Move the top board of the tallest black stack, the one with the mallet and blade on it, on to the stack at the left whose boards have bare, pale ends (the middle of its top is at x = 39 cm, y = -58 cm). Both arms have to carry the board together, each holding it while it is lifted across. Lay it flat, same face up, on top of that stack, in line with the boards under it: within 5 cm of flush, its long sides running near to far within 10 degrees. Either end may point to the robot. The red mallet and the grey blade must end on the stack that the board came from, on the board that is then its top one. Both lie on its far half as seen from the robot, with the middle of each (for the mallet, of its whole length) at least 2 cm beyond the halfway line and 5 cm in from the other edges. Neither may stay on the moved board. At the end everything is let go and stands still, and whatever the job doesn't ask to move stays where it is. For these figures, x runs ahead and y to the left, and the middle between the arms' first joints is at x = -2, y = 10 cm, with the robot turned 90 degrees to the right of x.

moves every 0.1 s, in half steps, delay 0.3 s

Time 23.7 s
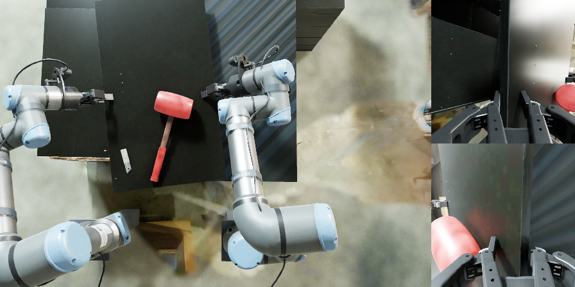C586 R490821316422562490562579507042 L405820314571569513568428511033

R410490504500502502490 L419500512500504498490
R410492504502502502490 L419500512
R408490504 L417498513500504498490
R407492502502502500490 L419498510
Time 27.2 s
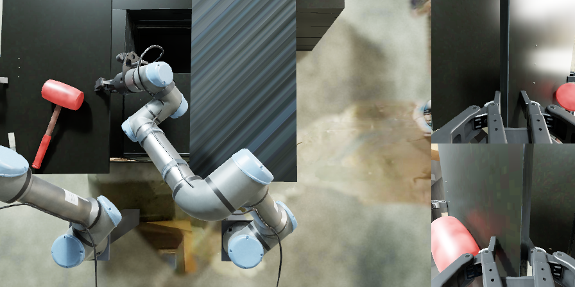C586 R396824323422563499563578500042 L312824330572570504570428503032

R463600538 L482616543
R476606540 L497620545
R488612540 L509626543
R490612542 L511626543
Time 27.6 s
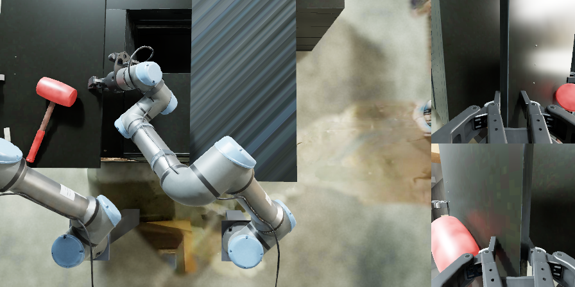C586 R386839328422562500562578499042 L302838336572570504570428502032

R491610536502498500490 L512628537497500494490
R490606530 L511630533497500494490
R491604520503498495490 L512634523497500490490
R490602516503500495490 L511634519498500490490
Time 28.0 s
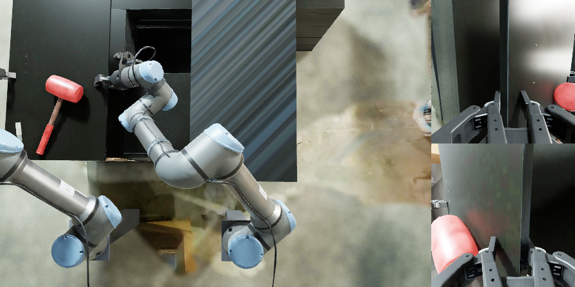C586 R385861336422562500562578499042 L301861344572570504570428501032

R489592508503498493490 L512630510500500488490
R486588502501498494490 L509626505500500490490
R488572498501498494490 L510608500498500490490
R485560496501498494490 L510594500498502490490
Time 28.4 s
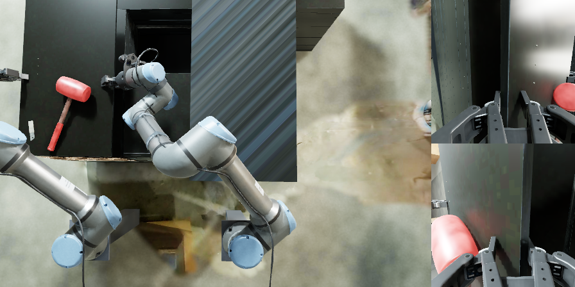C586 R385883340424565501565576499042 L301885348574567503567425502032

R487538496 L510566500499502492490
R486526498 L510550498499500492490
R487512496 L510528498
R486504498 L508520499
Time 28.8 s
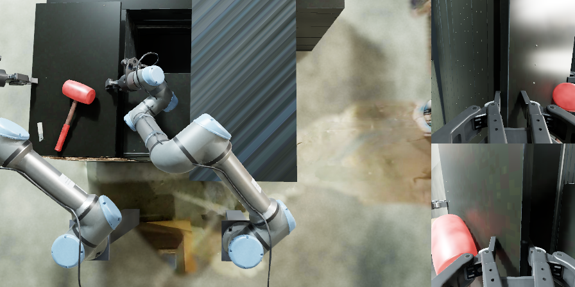C586 R385897341428569500569572499042 L301904349578563503563422501032

R487498496 L510512498
R488498498 L510510498
R488494498 L510508498
R488494498 L510508498
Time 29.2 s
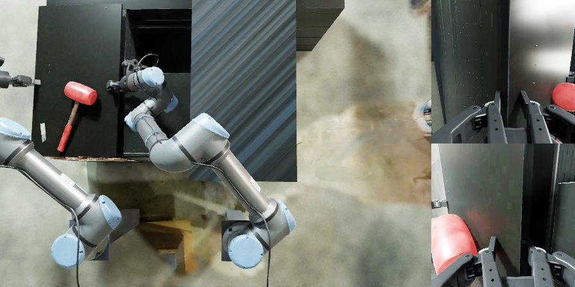C586 R385902340428570500570572499042 L301910349579562504562421502032

R488492498 L510506498
R488490498 L512506498
R487490496 L512504498
R489488496 L512504498
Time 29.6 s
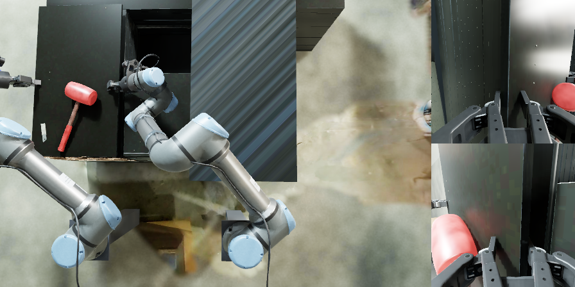C586 R385903341428570500570572499042 L301911349579562504562421502032

R489488496 L512504498
R489488496 L512504498
R489488496 L512504498
R489488496 L512504498
R493488497500500500514 L512504498498502498530
R495488497500500500505 L512504496498502498530
R506488497500500500505 L511504494498502498530
R512486498 L505506493498500498523
R510482500 L503504493498500498510
R509482503 L497498494
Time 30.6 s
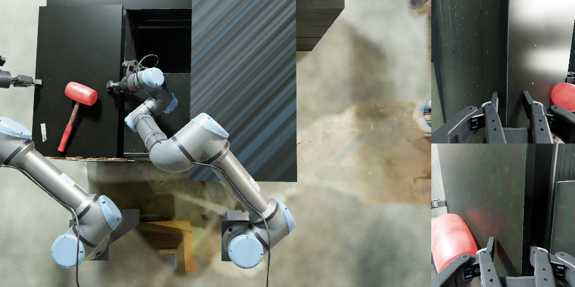C586 R385904340429570500570571499047 L302911349579561503561421502045

R507482503 L493494493
R509482503 L488494490
R506482501 L490496489
R504484501 L492496489
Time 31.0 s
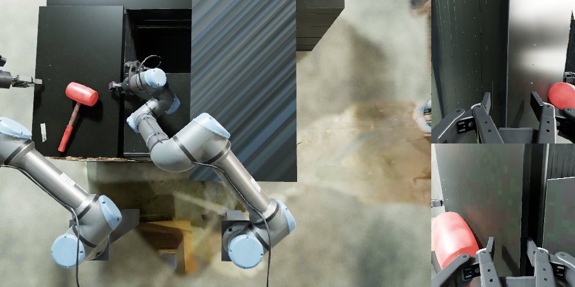C586 R388904339429570500570571499047 L302911349579561503561421502061

R500484500 L495494491
R502490498 L494494489
R504492497 L494494489
R504492497 L494494489
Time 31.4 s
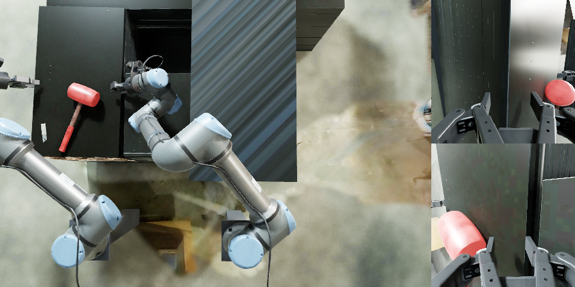C586 R389903339428570500570572499047 L300910348579561503561421502061

R504492497 L494494489
R504494497 L497494490
R502492498 L498496488
R502492500 L498496490
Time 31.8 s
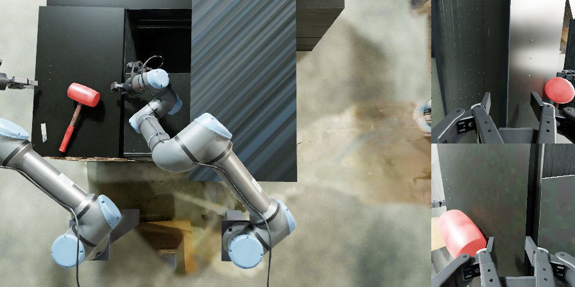C586 R390902338428570500570572499047 L298909346579561503561421502061

R502492498 L497496490
R502494498 L497496490
R502494498 L497494490
R502494498 L498494490
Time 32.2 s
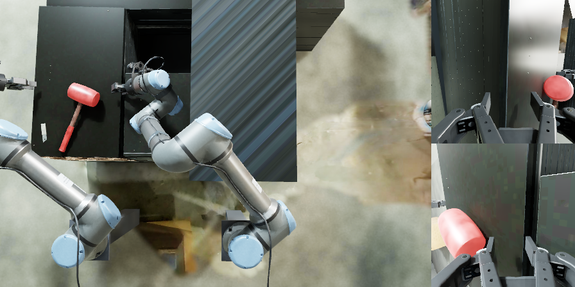C586 R390902338428570500570572499047 L298908345579561503561421502061

R502492498 L498496490
R502492498 L498498490
R500492498 L497498490
R500494498 L497496490
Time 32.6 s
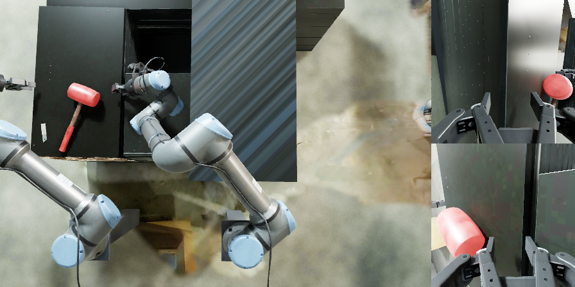C586 R391902337428570500570572499047 L297907344579561503561421502062

R500494498 L498496490
R499494496 L500496490
R500492498 L501498492
R498492498 L499500492
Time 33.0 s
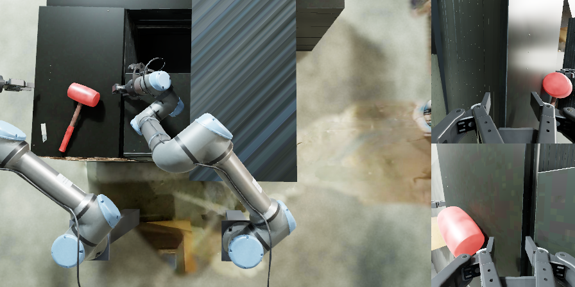C586 R391902337428570500570572499047 L296906343579561503561421502062

R498492498 L501502494
R497494496 L501502492
R500500500 L500500500
R500500500 L500500500
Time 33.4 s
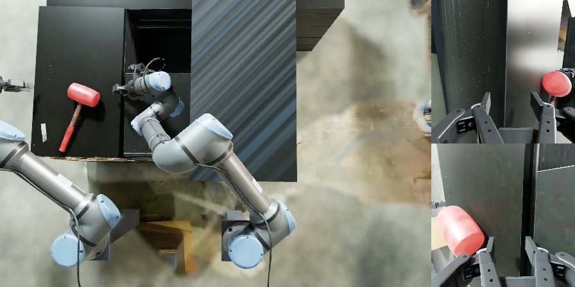C586 R392902336428570500570572499047 L296906343579561503561421502062

hold
L505506495
L503504495
L505504495
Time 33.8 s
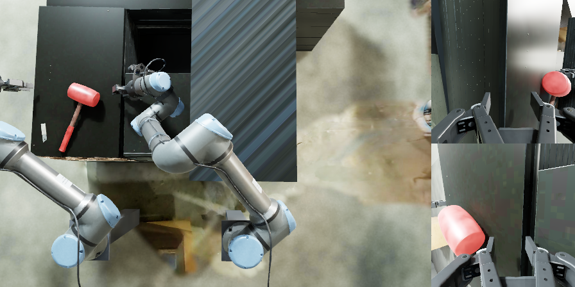C586 R392902336428570500570572499047 L295906343579561503561421502062

L503504495
L504504497
hold
hold
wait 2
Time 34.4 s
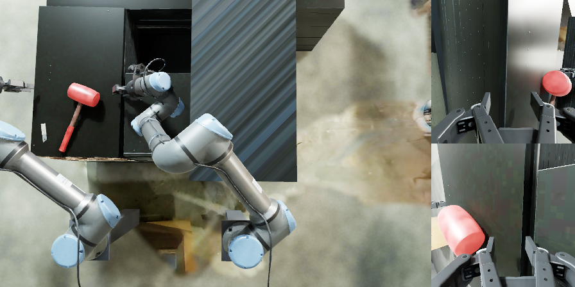C586 R392902336428570500570572499047 L296906342579561502561421502062

R505494505499500492500 L499494494505500503500
R512486510499500482500 L498488490507498505500
R519468521499500468500 L499476482511498506500
R522454527502500459500 L497468480511498508500
R526412508501500469500 L498462474516498510500
R526376486502500484500 L497460470518498511500
R525350466 L499454464520498513500
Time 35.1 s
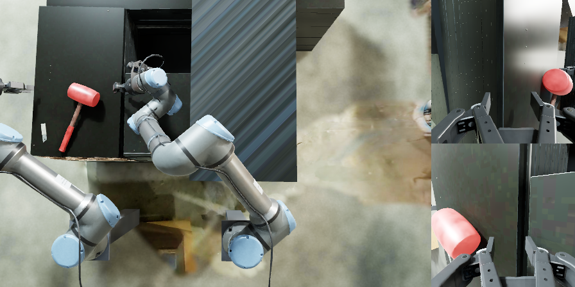C586 R395899338438579500579562499047 L296905340578563505563422500062

R523350464 L498450462520498515500
R522352460 L498448460522496515500
R525350462 L498448460522496515500
R524350460 L504450459524498514500
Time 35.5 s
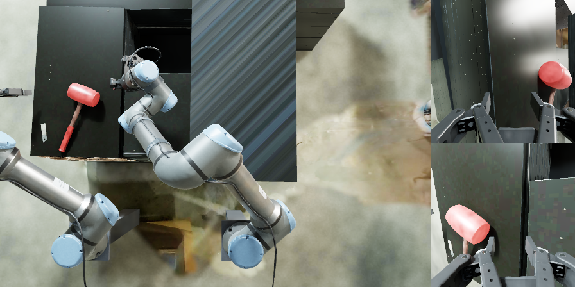C586 R400878336447585500585553499047 L296898334573567513568428492062

R525350462 L506450461525498516500
R526354460 L514454461527498516500
R532354461 L519458465525496518500
R546360457503500495500 L527466468525496518500
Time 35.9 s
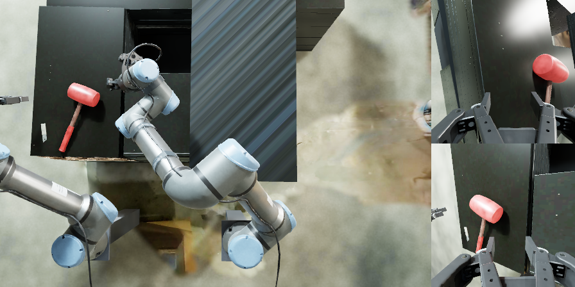C586 R404851329447585500585553499047 L297889327566571524575436484062

R560364454505500493500 L532470469525496518500
R580380451507502491500 L540478472527498516500
R591390450507502491500 L547482477527498516500
R612408451510504488500 L554490482525498516500
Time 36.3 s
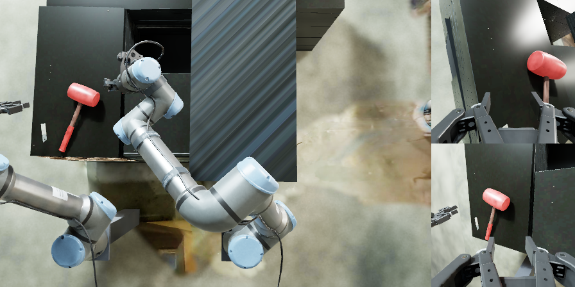C586 R411826322448586501586552499047 L301883320557573537582448476062

R620418451512504486500 L558494483525496516500
R632438452514504484500 L558500485522498515500
R636450451514504484500 L561502489522498515500
R642460452514504484500 L559504491520498515500
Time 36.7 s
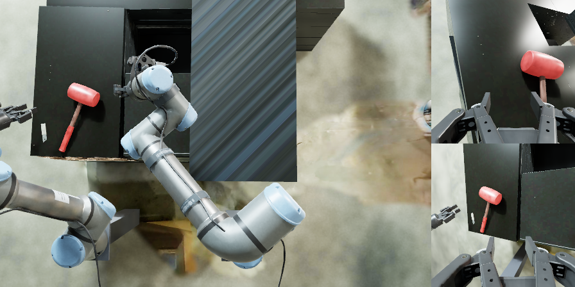C586 R429806313454589506589546501047 L310881316549572549587461470062

R642462452514506484500 L562506493520496513500
R643462454513506482500 L562506493520498513500
R642462452513504482500 L564508492520498513500
R643462454513504482500 L563508490520498513500
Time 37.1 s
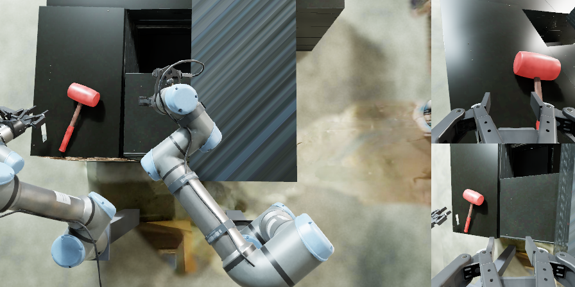C586 R453797304464592515593537502047 L320882314542568560591474467062

R642464452516504483500 L561508491520498511500
R643464454516506483500 L557508491518498511500
R642462452515504481500 L555508492518498511500
R643462454513506482500 L547506493514498510500
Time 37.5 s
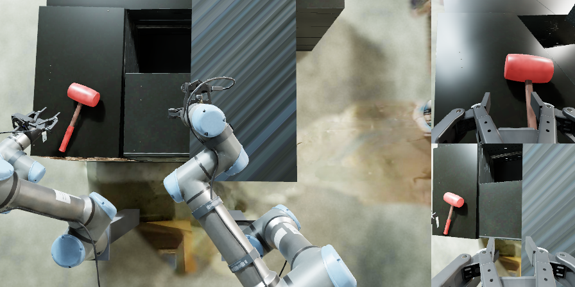C586 R476791297473594523596527502047 L330883313536564568593485466062

R642462452513504482500 L542506494513500508500
R644464452514506484500 L532504497509500507500
R642464452513504482500 L528504496509500505500
R633466456514504484500 L516500498
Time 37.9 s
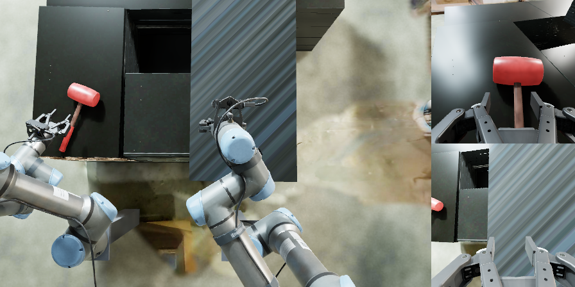C586 R505784287486593534599515500047 L341884311530558576594496466062

R625468459512504484500 L508500497
R600474467510504488500
R581480474508504489500
R542490485505502493500
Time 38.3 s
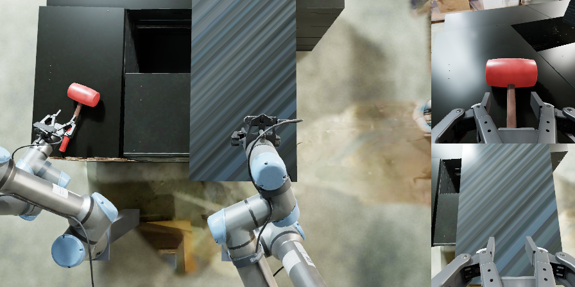C586 R530777279497591542600504499047 L345885311528556578594500466062

R519496493
hold
hold
hold
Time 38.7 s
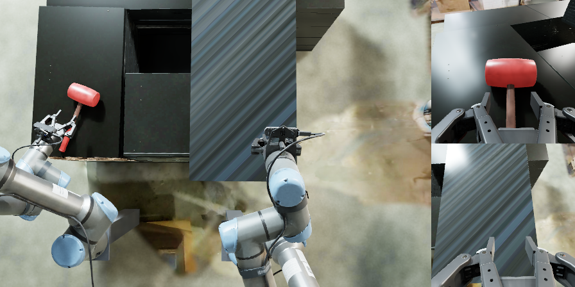C586 R543774275503589546600498497047 L345885311528556578594500466062

L505512509
L509526519500502500500
L517546532500504500500
L518554536498506500500
L520560537498506500500
L518558536
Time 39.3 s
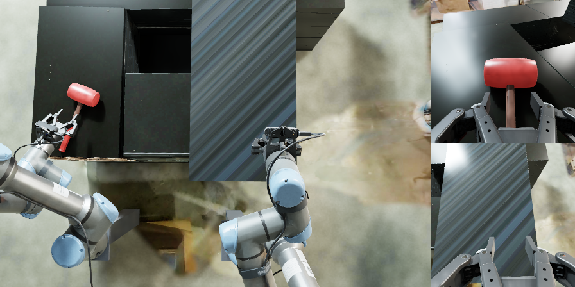C586 R543774275503589546600498496047 L346888313529555578594500465062

L514550528
L512540523
L506522511
L503510506
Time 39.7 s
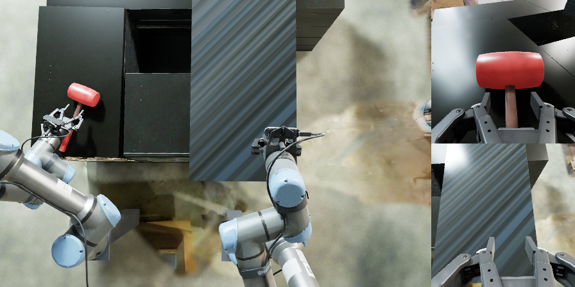C586 R543774275503589546600498496047 L349898319531556577593500462062

hold
hold
L500502500500502500460
L500502500500502500460
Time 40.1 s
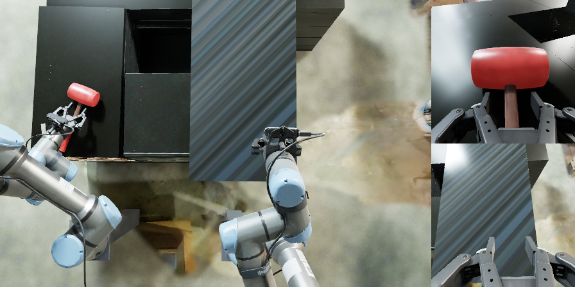C586 R543774275503589546600498496047 L350901321531556577593500462062

L500502500500502500460
L500498500500500500460
L500498500500500500471
L500500500500500500479
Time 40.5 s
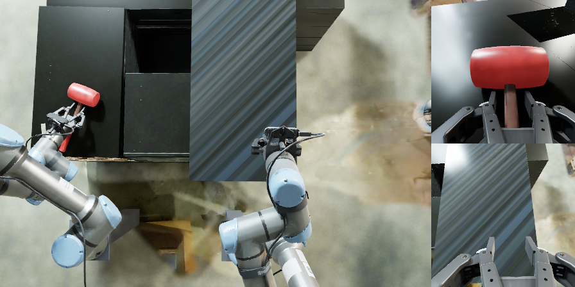C586 R543774275503589546600498496047 L350902321532556576592500461044

L500500500500500500481
L500500500500500500481
L500500500500500500481
hold
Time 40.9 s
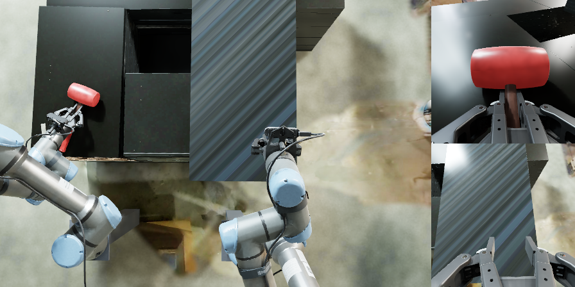C586 R543774275503589546600498496047 L350901321532556576592500462019

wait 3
L502486500
L502472500
L504444501
L506430501
L508420501
L508422499
L504450501
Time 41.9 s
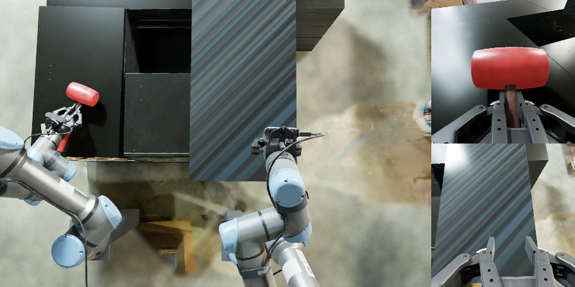C586 R543774275503589546600498496047 L351896321532556576592500462019

L502478500
hold
hold
hold
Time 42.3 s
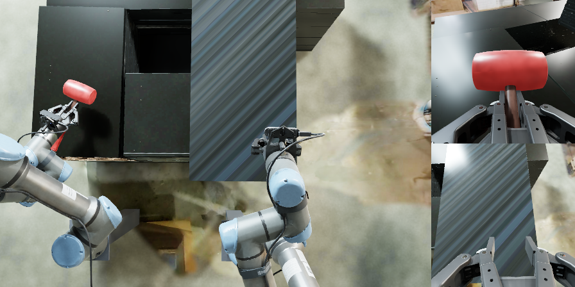C586 R543774275503589546600498496047 L352884321532556576592500462019

hold
L517476504
L533452507
L557416514
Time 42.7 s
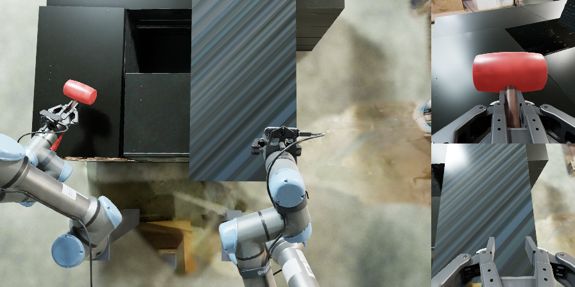C586 R543774275503589546600498496047 L352884321532556576592500462019

L567402516
L582386518
L588382519
L596382520500504500490
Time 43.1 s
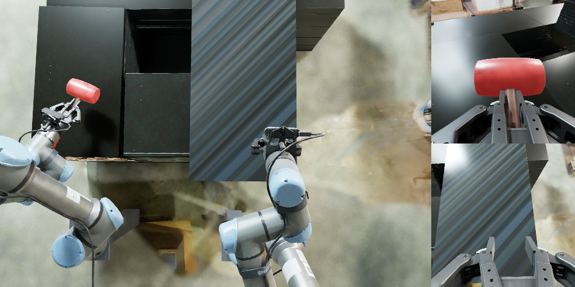C586 R543774275503589546600498496047 L358875323532556576592500462019

L600384519
L602388521502506500490
L605388523502506500490
L605390523502506500490
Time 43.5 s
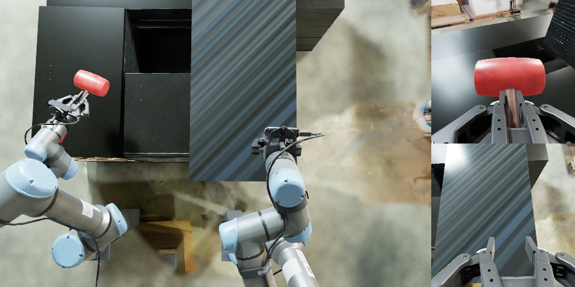C586 R543774275503589546600498496047 L375854326533556576592500461019

L607390522500506500490
L609396524500506500490
L613400527500506500490
L622412528
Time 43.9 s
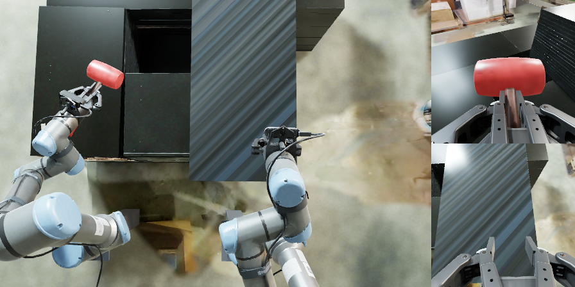C586 R543774275503589546600498496047 L394834330536556575590499457019

L628420531502504500490
L637436534
L639446536
L643464537500502500490
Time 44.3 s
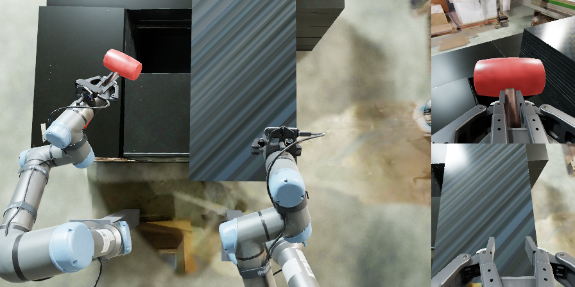C586 R543774275503589546600498496047 L415818334538556573589499454019

L643474539
L646486541
L646492541
L646496541
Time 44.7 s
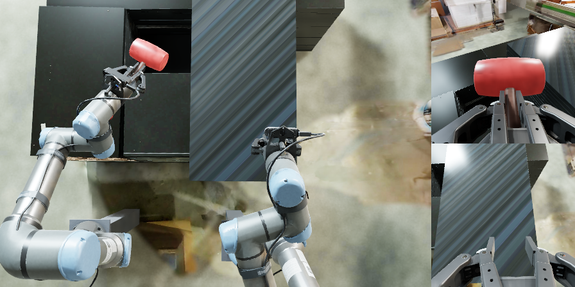C586 R543774275503589546600498496047 L440809341540556573588499453019

L646496541
L646494541
L646494541
L646494541
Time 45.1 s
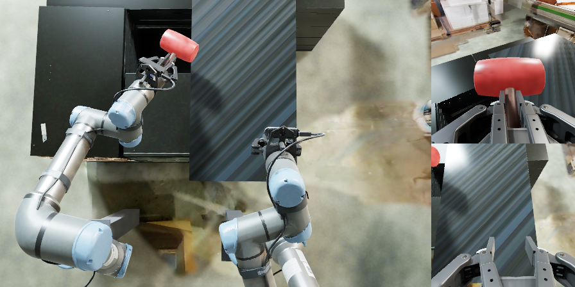C586 R543774275503589546600498496047 L467808348540556573588499452019

L646496541
L646494541
L646494541
L646498541
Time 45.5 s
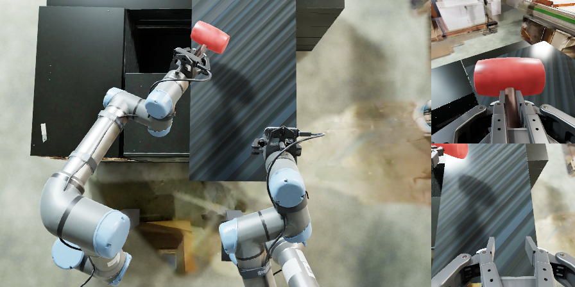C586 R543774275503589546600498496047 L493807355540556573588500452019

L646504541
L612538532
L580568522
L534582509
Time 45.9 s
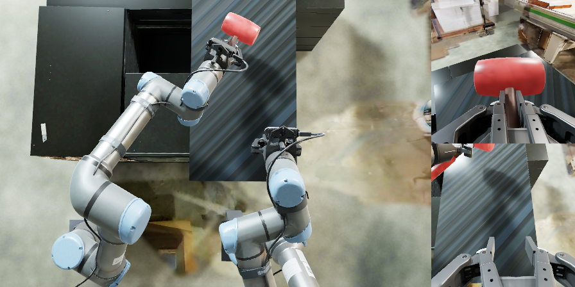C586 R543774275503589546600498496047 L520807363540556573588500452019

L517564506
L497544492
L492536485
L489524479
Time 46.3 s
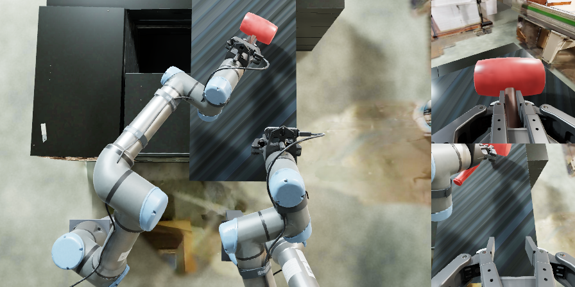C586 R543774275503589546600498496047 L533819366540556573588500452019

L489514481
L491514483
L492514485
L494512489
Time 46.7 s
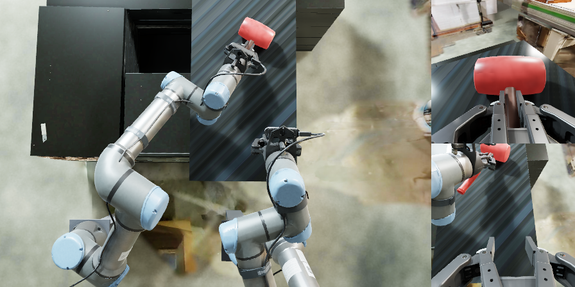C586 R543774275503589546600498496047 L532826364540556573588500452019

L497508490
L499504494
L499500496
hold
